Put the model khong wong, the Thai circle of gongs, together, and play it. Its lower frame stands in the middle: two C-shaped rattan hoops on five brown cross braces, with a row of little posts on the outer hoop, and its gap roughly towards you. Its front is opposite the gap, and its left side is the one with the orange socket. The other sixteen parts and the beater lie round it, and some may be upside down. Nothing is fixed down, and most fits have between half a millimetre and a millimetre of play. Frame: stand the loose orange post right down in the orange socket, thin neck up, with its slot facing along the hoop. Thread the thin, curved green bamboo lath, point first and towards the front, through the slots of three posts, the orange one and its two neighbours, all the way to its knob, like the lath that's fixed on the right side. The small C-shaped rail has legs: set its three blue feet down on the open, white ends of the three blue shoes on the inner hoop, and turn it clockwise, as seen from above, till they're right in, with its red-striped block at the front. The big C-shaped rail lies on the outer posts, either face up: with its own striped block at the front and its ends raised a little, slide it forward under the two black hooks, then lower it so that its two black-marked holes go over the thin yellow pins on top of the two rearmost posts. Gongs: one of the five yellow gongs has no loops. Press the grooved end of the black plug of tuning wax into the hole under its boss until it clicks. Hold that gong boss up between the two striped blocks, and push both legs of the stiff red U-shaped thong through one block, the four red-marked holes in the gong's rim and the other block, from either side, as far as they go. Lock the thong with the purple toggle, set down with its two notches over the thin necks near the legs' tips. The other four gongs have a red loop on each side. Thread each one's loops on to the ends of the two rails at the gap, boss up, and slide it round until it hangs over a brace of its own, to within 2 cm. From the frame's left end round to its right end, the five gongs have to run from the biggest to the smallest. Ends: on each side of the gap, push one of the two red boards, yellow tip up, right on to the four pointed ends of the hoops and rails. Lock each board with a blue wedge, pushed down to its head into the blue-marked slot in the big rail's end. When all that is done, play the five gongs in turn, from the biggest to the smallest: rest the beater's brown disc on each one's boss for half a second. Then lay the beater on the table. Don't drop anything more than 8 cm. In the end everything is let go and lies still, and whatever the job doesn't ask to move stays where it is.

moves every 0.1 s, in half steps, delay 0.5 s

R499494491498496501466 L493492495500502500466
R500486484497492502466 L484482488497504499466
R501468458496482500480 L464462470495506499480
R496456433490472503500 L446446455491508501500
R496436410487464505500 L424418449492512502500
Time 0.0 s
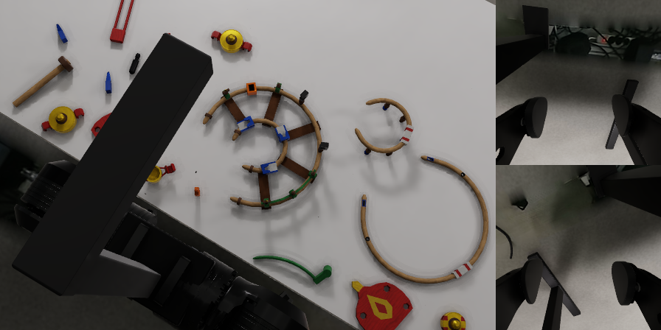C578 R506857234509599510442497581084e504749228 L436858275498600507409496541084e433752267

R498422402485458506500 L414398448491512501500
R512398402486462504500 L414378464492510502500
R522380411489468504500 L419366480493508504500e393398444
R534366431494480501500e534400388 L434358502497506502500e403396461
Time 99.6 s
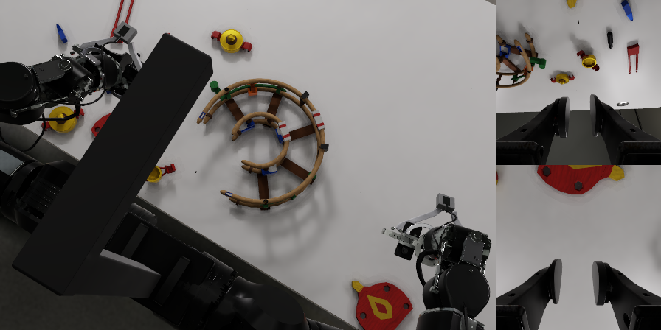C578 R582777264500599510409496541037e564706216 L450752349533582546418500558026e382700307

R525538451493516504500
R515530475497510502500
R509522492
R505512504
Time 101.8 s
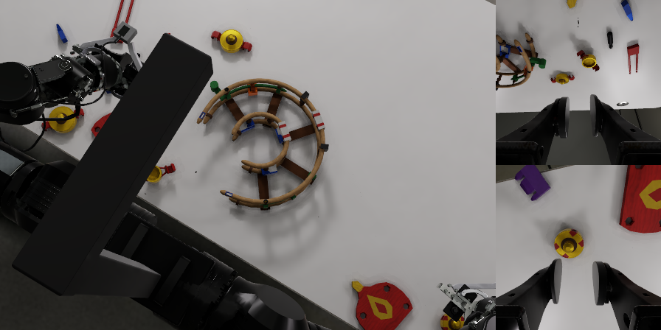C578 R600785237501600500425501566037e562710215 L450752349533582546418500558026e382700307

R506526475
R502526487
R501524497
R500522504
R504520507
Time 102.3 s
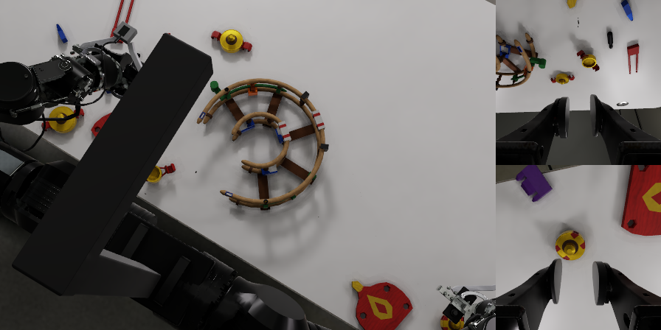C578 R601787235501600500424501565037e561711215 L450752349533582546418500558026e382700307

R503516505
R504512507
R503504505
R503500505
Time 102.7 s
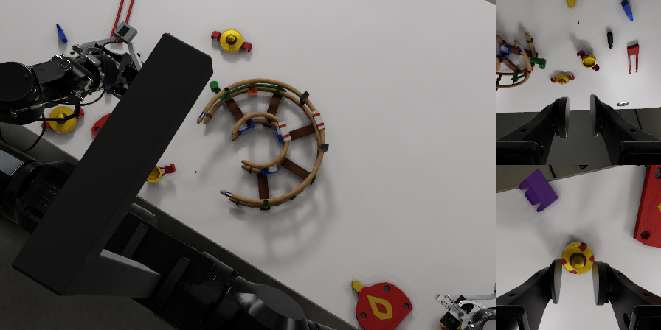C578 R600792232500600499425501566037e561714217 L450752349533582546418500558026e382700307

R505498504502502499463
R504498502502502499463
R505498504502502499478
R504498502502502499486
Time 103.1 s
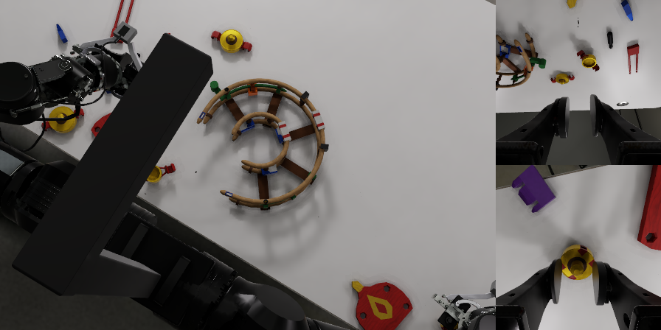C578 R600795233500600499425501566037e560716220 L450752349533582546418500558026e382700307

R504498502502502499486
R501498502500500500486
hold
hold
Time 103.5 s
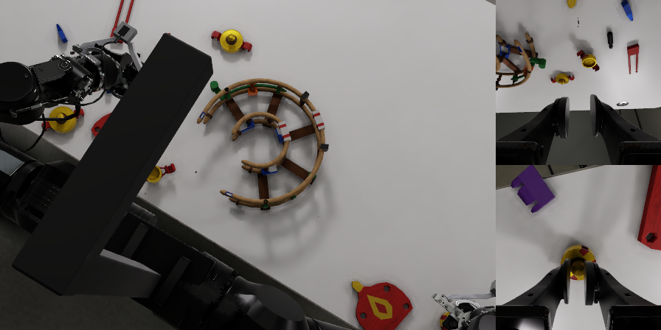C578 R600795233500600499425501566016e560716220 L450752349533582546418500558026e382700307

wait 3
R502488499 L494500506502496499509
R502478499 L486502513505492497509
R501454497 L469512527511484496505
R500436493 L452522537514478496500
R496412498502498496490 L438552541516474495500e491540461
R491398505503496494490 L435576543518470494500e497582444
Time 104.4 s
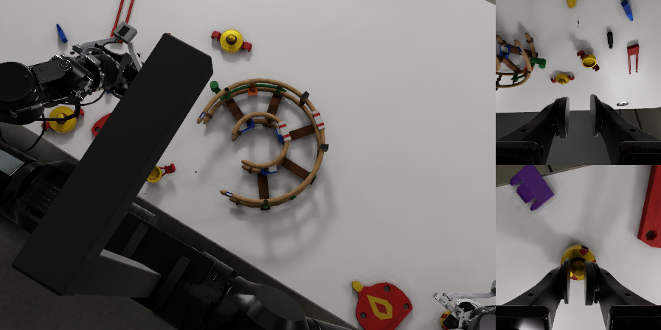C578 R600795234500600500425500567016e561715219 L450752349533582547418500558030e382699306

R475394521508490490490 L445608530511470491500
R464398537513488486490e491424438 L459622521508476490500
R450416553518484483490e490432450 L477614516507484492500
R439434561520482483490 L488604512503488494500
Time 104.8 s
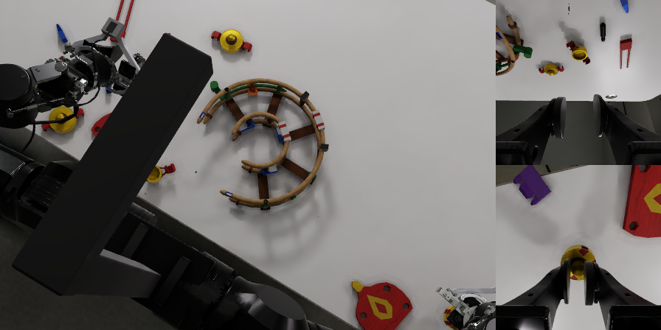C578 R599783237500600502426498567016e561708212 L443754358531573561412497547035e382702303

R427456561517480485490 L497584506502494496500
R427464566518480483490 L499566505
R427472573520480483490e491518489 L500542504
R427476577522482482490e486566492 L501526506501496497500
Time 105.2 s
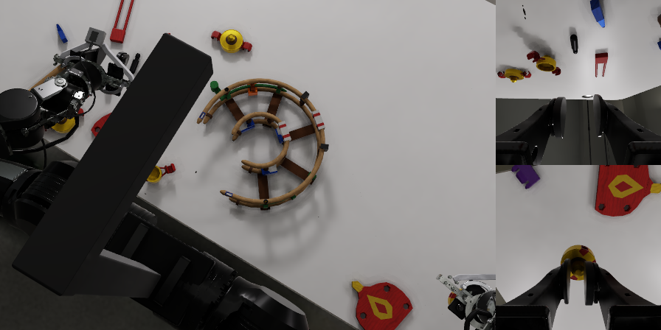C578 R594763248510598516422498563016e561695202 L434775364523566571405498533035e384717295

R431486580527486487490 L503512505e512516493
R432490574524484490490 L503504501
R453490562520488491490
R462488554518490492490e491556517
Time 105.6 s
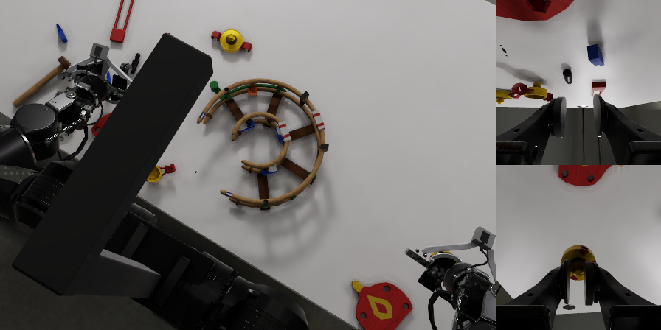C578 R581754262520593531415501552016e560688199 L432789365522565573405499530035e390727292

R477490536512494493490e493544511
R483496526510496497490
R492496514
R497496506
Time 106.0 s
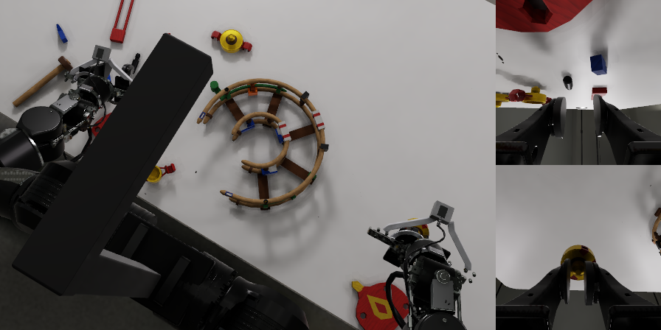C578 R570753275524586546411501545016e558698199 L433790365522564573404500529035e392730292

R500496504
R499498503
hold
L509504504
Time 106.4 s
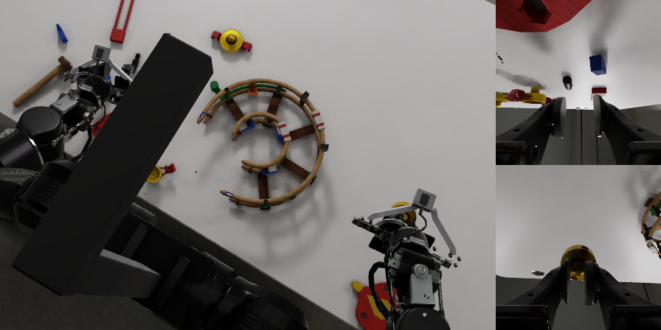C578 R566752280525582551410501543016e557704201 L433790365522564573404500529035e392730292

L517508506
L526516508
L528524509
L520526507
L512522505
L505518504
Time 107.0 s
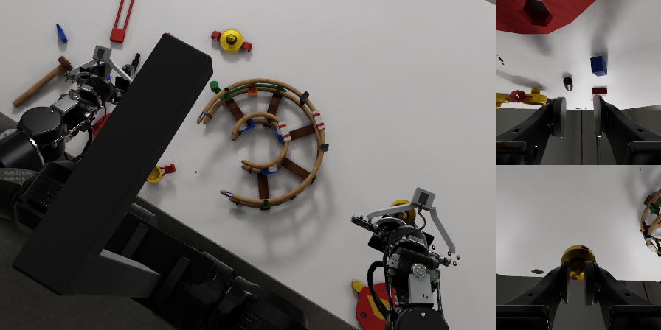C578 R566752280525582551410501543016e557705201 L434791365522564573404500529035e393731292

L504518502
L505516501
L505512501
L504506500
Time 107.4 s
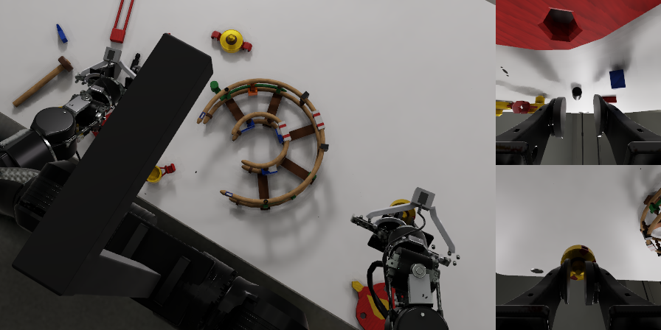C578 R566752280525582552410501543016e557705201 L437796366522565573404500529035e397734293

L503506498
L502506496498500501465
L502506496498500501465
L502506496498502501480
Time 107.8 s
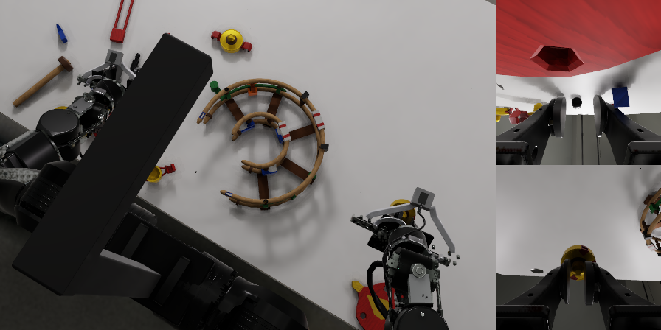C578 R566752280525582552410501543016e557705201 L437798367522564574404500529035e399736293

L502506496497502499488
L500506496498500501488
L500504496498500501488
L500504496
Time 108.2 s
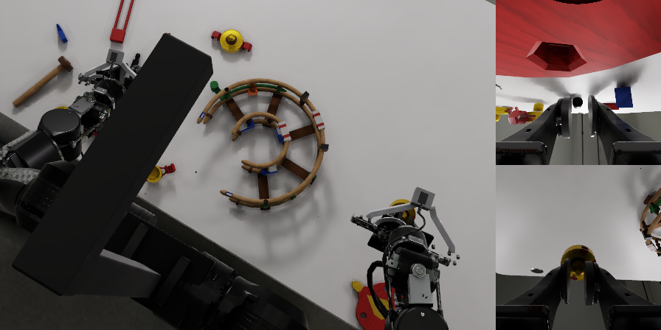C578 R566752280525582552410501543016e557705201 L437798367522563574404499529013e399736293

L501504495
L500504496
L500504496
L501504497
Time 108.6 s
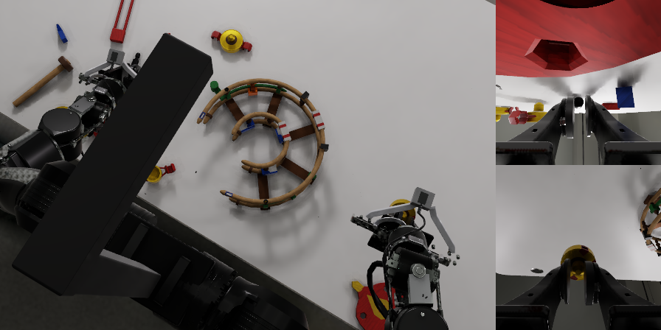C578 R566752280525582552410501543016e557705201 L438798368522563574404499529013e399736293

L501504497
L501504497
L499504498
L500504496
L501504497
L501504497
L500504496
L501502497
R496490505501500502490 L497490499
R491478508502500503490 L496478500
R466470522505498513490 L497450502
R447468533508496521490 L496426509507500500490
R424468552513492530490 L504394514521506500490
R408470561514490536490 L512378512528510500490
R398474567518484538490e487578565 L529384497538520498490
R397474569519482537490e479582570 L541392487549526497490
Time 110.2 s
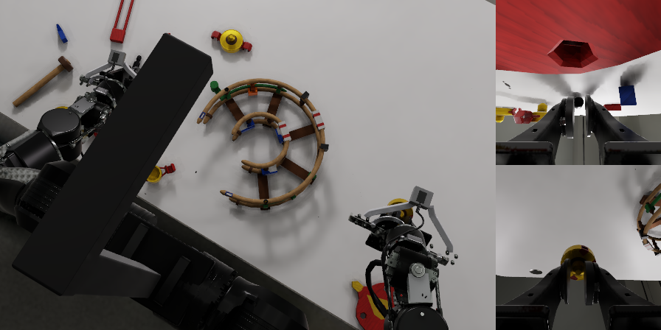C578 R563750281522583551410497543016e558707203 L438798364522568570404500529013e397734293

R392480570518478538490 L549412476552530498490
R393480567519476537490 L554424473554532497490
R396486563518472536490 L556438469556532497490e504514472
R397488562517472534490 L560444467555532496490e513524474
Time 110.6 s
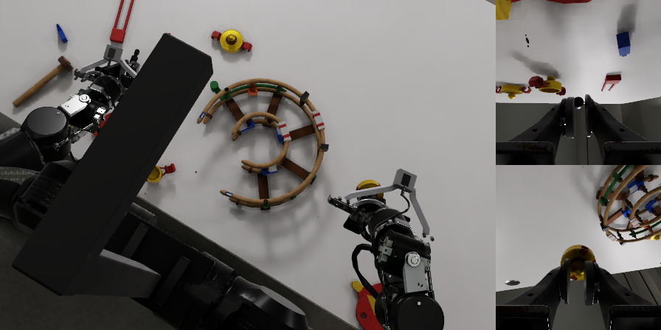C578 R547745290500582558411474537016e557715211 L442780363527557577407496536013e391728291

R406490557514474529490e454554571 L561452466554532494490
R415488552515474526490e452548568 L559454470557534495490
R431490540512478521490 L562456471559534494490
R446494531509482516490 L562456471560532492490
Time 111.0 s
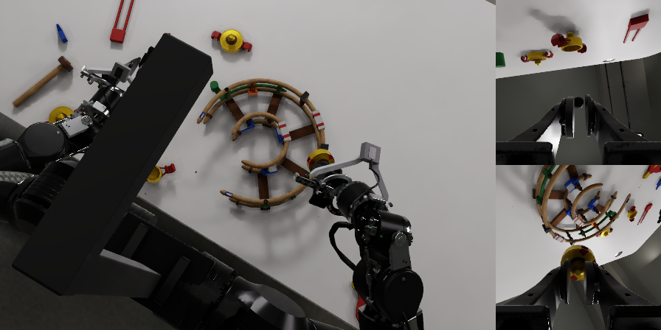C578 R526742303471571565416449518016e552728223 L452766357546527584417480552013e388727287

R464494521506488510490 L562460471559534494490
R477496516504492507490 L562462471559534494490
R489496509502494503490 L562464471561534494490
R495496503e487508510 L562466468560534492490
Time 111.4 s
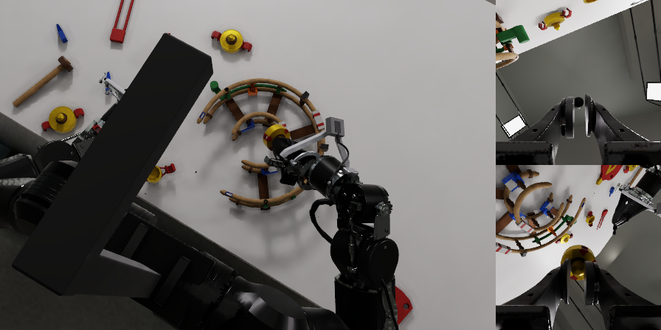C578 R510741312450558564424435499016e545736234 L465760348567497575431461560013e392732285

R498496501e485508506 L561468469559534494490e556532525
R498496501 L560470472559532494490e559530526
L551472480551528491490
L546476480547526493490
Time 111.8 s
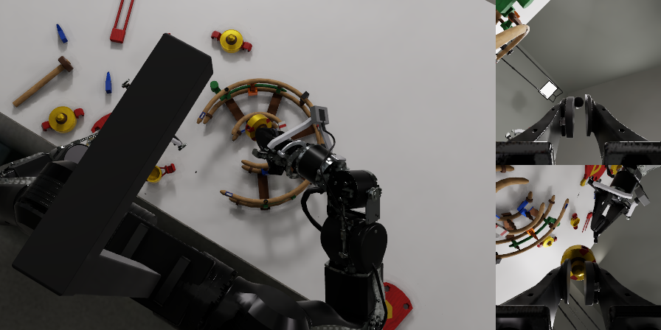C578 R505741315444554562427432493016e542738239 L477756339582472549445439557013e400738288

L537476483538520494490
L530476485529516495490
L520476486519508496490e517508497
L510478489510504497490e508508486
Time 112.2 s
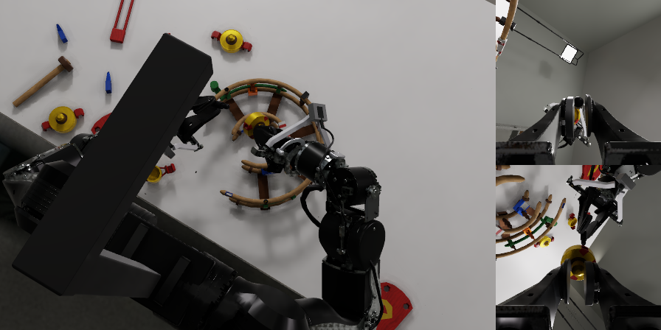C578 R504740315443554562427432491016e541739240 L489754331589458517455422544013e409743292

L500480496504500495490
L497486499
L497488502505502497490
L497488502505502497490
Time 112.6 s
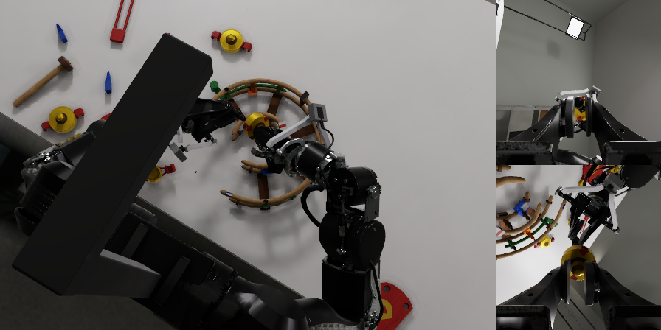C578 R504741315443554562427432492016e540739240 L495753327590457499460415533013e415745295

L495488503508502498490
L495488503508502498490
L495490503
L497492502
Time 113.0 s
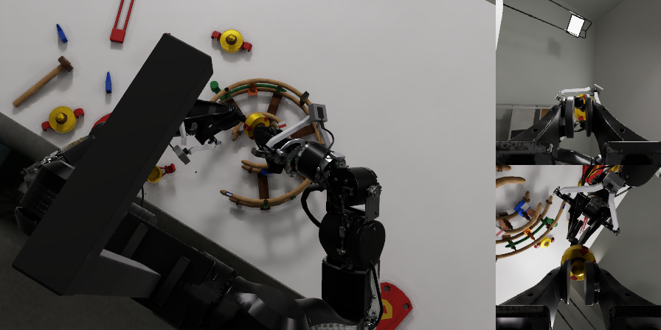C578 R504740315443554562427432492016e540739240 L496752326590456500459416534013e416746294

L498496501
hold
hold
hold
hold
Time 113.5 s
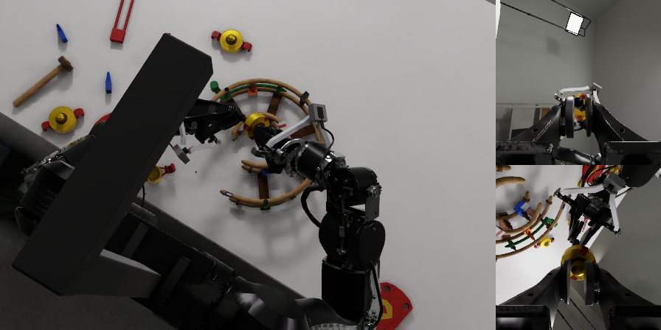C578 R504740315442554562427432492016e540739240 L496751326589455499458415533013e416746294

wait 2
L506492499
L511484496501498497490
L518478487
L522480478
L518486476e506510475
L515492478e508510474
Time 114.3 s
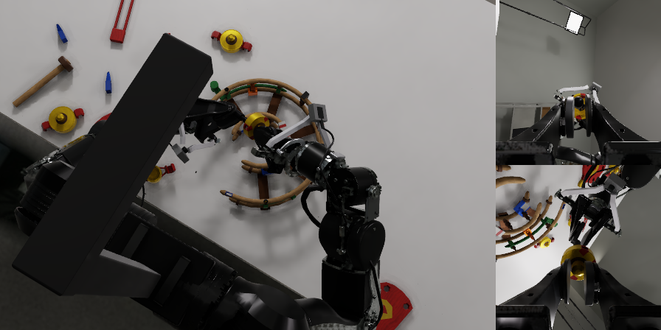C578 R504740315442554562427432492016e540739240 L496750326589455498458415532013e416746294

L511490487
L511492487
L512492488
L513490486
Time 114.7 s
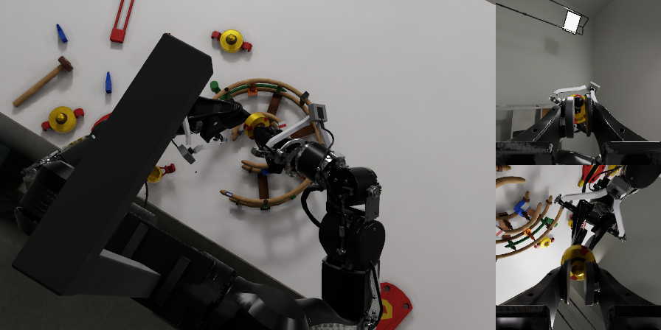C578 R504740315442554562427432492016e540739240 L499746323589455497458414530013e416746293

L515488482
L515488482e509508481
L516488479e512508481
L513488483
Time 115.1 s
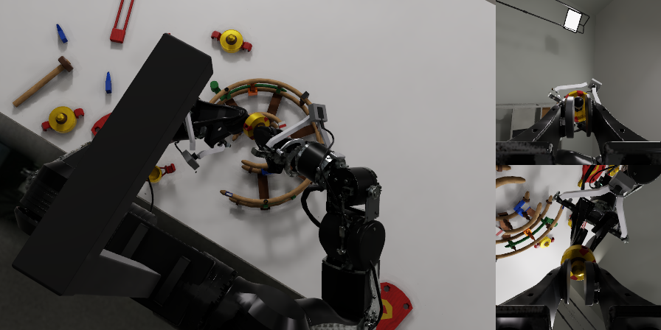C578 R505740315443554562427432492016e540739240 L501745322589455499457415530013e416747290

L507494489
L506496490
L506496490
L506496490
